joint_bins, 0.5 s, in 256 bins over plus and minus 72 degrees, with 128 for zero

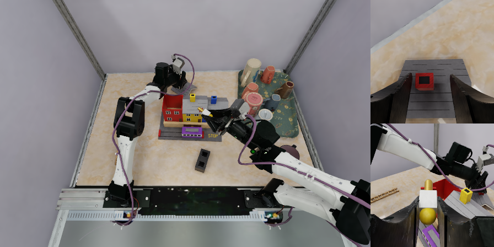R joints 42 57 30 38 -12 2, 250 -37 301, 58 79 21, 81 -59 -2, 22. L joints -17 139 108 9 22 8, 624 66 86, 72 -60 -35, -64 -77 1, 49. Camera -110 21 863, 50 3 -87, 0 -100 -3

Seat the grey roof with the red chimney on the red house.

128 128 128 128 128 128 0 130 133 129 124 131 128 142
